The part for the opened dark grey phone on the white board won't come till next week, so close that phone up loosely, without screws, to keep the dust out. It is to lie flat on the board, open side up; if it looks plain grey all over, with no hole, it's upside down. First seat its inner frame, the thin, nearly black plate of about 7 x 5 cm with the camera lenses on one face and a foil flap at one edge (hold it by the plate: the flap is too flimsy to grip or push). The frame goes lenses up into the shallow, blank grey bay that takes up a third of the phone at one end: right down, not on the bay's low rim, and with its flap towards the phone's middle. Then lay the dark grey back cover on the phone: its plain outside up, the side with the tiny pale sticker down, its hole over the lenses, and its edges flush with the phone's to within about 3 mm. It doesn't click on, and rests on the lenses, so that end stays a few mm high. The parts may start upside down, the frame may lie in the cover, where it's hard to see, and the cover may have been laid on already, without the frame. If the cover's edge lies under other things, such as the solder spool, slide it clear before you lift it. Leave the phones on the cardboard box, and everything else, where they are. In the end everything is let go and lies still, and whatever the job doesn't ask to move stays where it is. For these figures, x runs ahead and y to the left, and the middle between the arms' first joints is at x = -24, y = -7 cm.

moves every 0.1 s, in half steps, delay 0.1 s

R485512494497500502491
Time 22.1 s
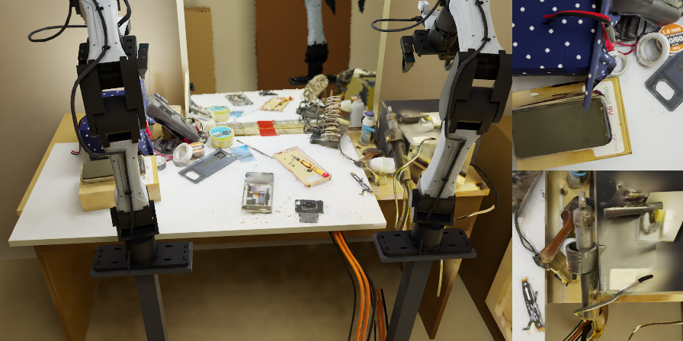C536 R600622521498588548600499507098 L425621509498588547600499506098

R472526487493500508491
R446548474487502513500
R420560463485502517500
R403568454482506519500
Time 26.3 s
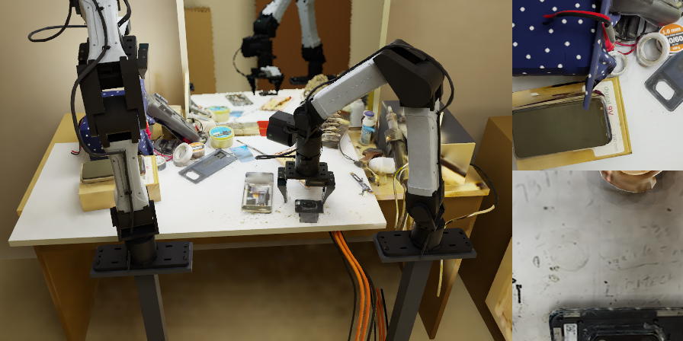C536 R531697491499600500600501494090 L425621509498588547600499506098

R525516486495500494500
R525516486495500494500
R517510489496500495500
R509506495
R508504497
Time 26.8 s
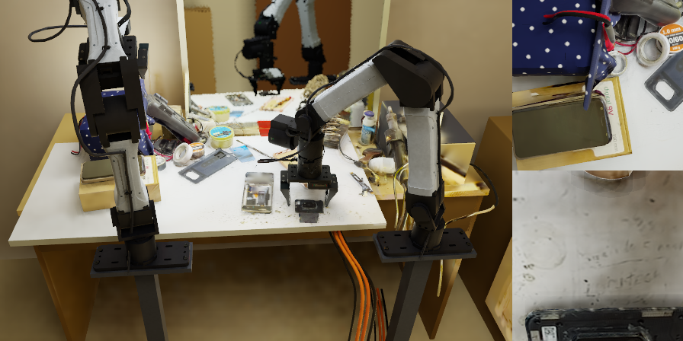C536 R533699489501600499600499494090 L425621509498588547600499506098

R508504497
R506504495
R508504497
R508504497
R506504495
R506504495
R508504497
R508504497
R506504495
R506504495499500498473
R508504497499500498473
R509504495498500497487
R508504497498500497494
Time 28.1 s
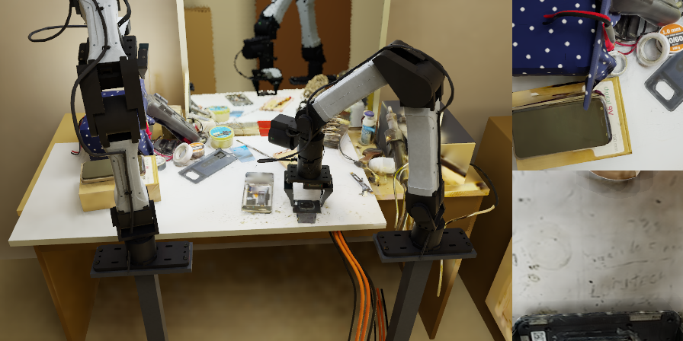C536 R533699489500600499600500494069 L425621509498588547600499506098

R508504497498500497494
R508504497498500497494
R508502497498500497504
R506502495
R506504495
R506504495
R508502497
R506502495
R506504495
R505504496
R505502496
R505502496
R505502496
R505502496
R505502496
R505502496
R505486496
R505470496
R480444516
R447420539506500508500
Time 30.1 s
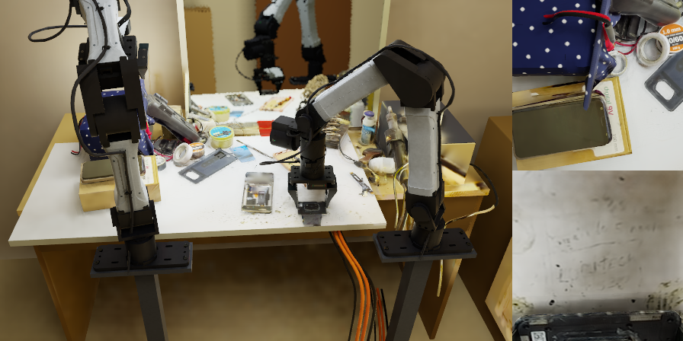C536 R537698487507600495600493494069 L425621509498588547600499506098

R394408575514500517500
R369410595513500520500
R362430603512500519500
R362446606514502517500
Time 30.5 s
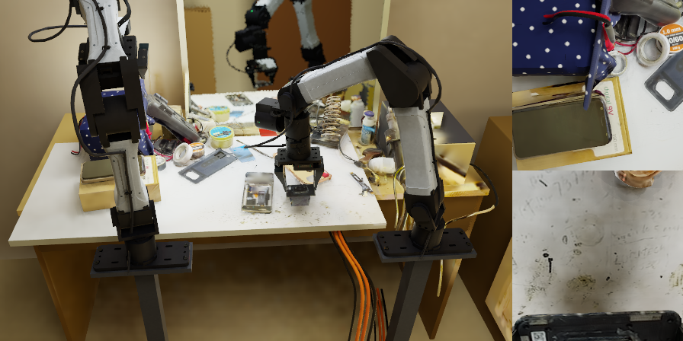C536 R526688494509599494599491494069 L425621509498588547600499506098

R369466602514502517500
R378480598512502516500
R413496581511502514500
R442506566512502516500
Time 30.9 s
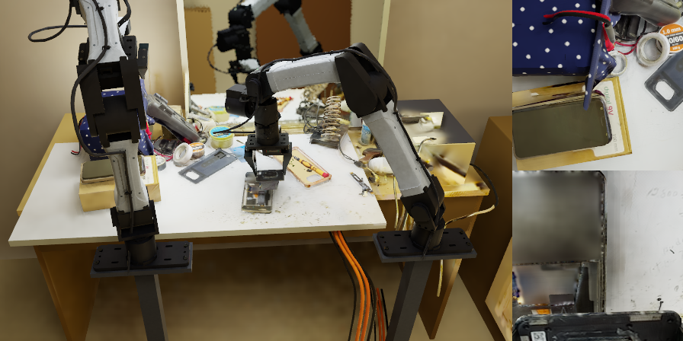C536 R509687506508600494599492494069 L425621509498588547600499506098

R465494546511500514500
R467478539512500516500
R466472534512500516500
R465470533512500516500
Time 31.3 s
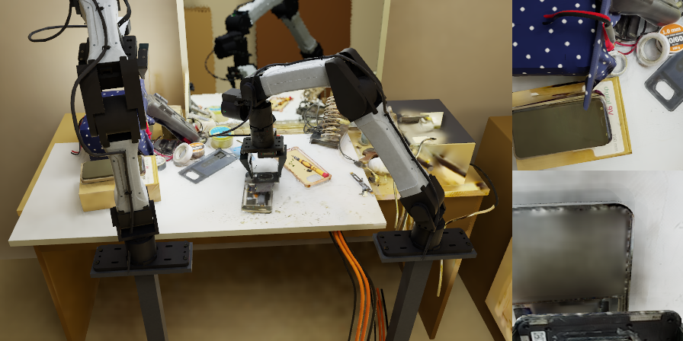C536 R508691508509599493599491493069 L425621509498588547600499506098

R466470534512500516500
R467472533512500516500
R475476527510502513500
R487484515505502506500
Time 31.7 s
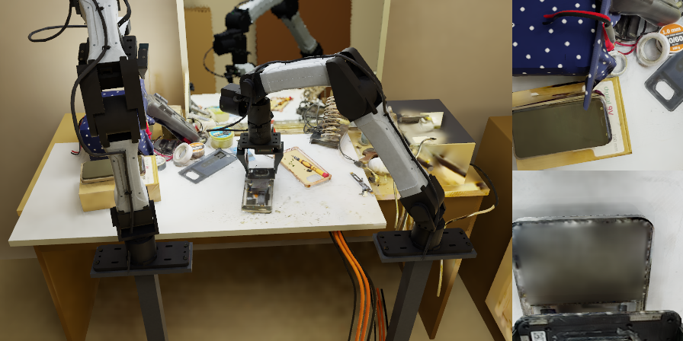C536 R505689511504600497600496493069 L425621509498588547600499506098

R492488509
R495494504
hold
hold
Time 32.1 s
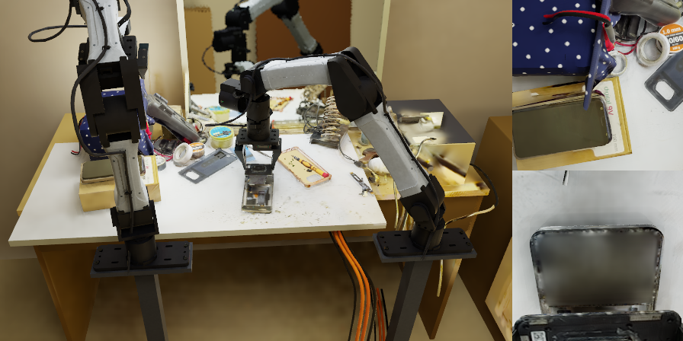C536 R503687513502600498600498493069 L425621509498588547600499506098

R501506504
R502514509
R503522513
R503528513
R504532512
R506532511
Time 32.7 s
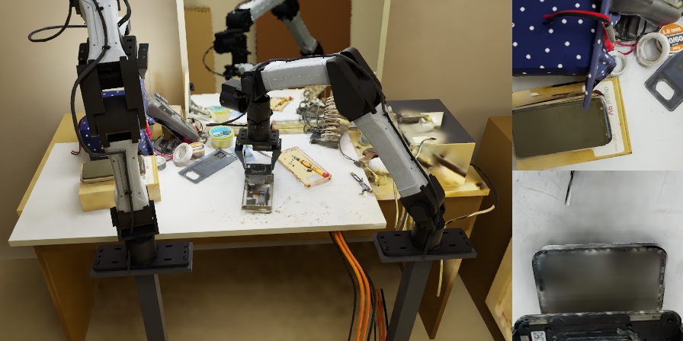C536 R503689515501600499600499492069 L425621509498588547600499506098

R506532511
R506532511
R507530505
R505530503
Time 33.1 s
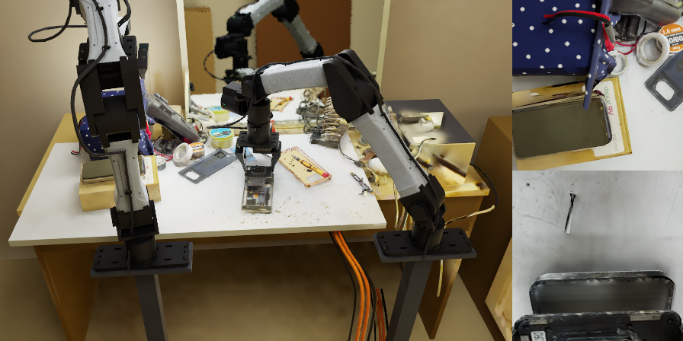C536 R503693518500600499600499492069 L425621509498588547600499506098

R506524501
R508524497
R508520494
R509518493
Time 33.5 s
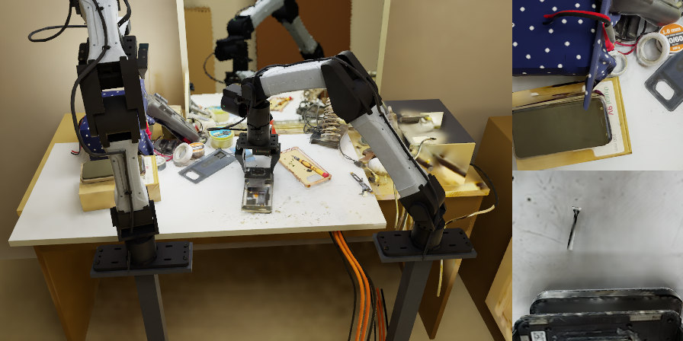C536 R503694519500600500600500492069 L425621509498588547600499506098

R511518491
R511518491
R511518491
R511518491
R509514493
